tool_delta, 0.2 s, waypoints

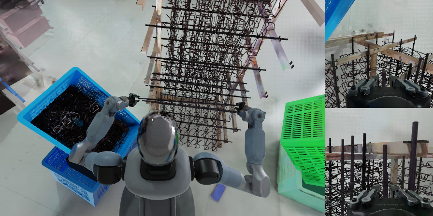R 554 978 703, 9 67 74, -5 74 -67, 23. L -148 978 756, 39 65 65, 6 -72 69, 22. Camera 1676, 2 82 57, 100 -2 0

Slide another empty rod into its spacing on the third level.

R501499506500500500501 L500500507500500500501
